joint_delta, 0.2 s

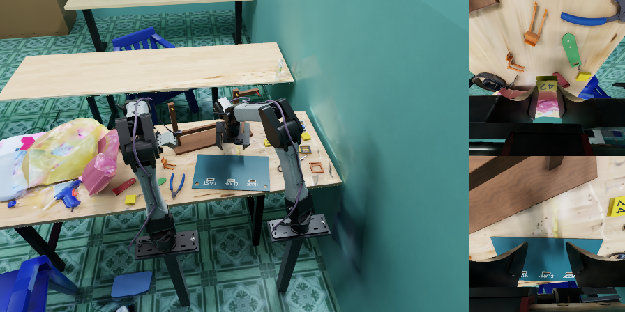R joints 27 116 84 -36 15 34, 401 -49 50, 44 -6 -90, -16 -99 -1, 87. L joints 8 104 82 -66 1 97, 339 311 103, 4 -1 -100, -100 -2 -4, 40. Camera -539 74 974, 69 -10 -72, -14 -99 0

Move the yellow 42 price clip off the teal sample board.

R497509517508516507500 L536536512539491445487
